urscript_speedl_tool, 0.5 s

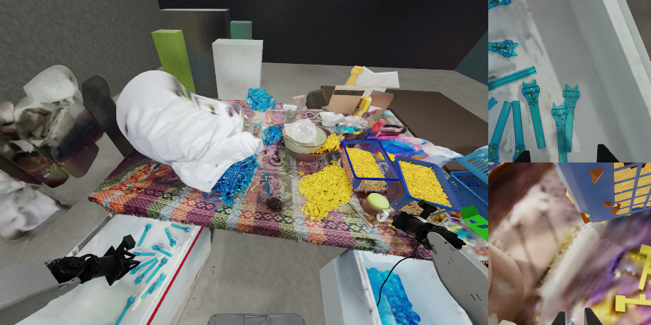R 644 665 311, 26 69 68, 84 19 -51, 10. L -422 715 165, 31 88 35, 75 0 -66, 35. Base. Camera 715, 0 72 69, 100 0 0

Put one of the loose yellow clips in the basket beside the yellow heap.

speedl(in_tool([0.056, -0.032, -0.137, 0.07, -0.11, -0.22]), a=5) # right
rq_move(255) # right
speedl(in_tool([0.000, 0.000, 0.000, 0.00, 0.00, 0.00]), a=5) # left
rq_move(154) # left
set_base([0.000, 0.000, 0.000])
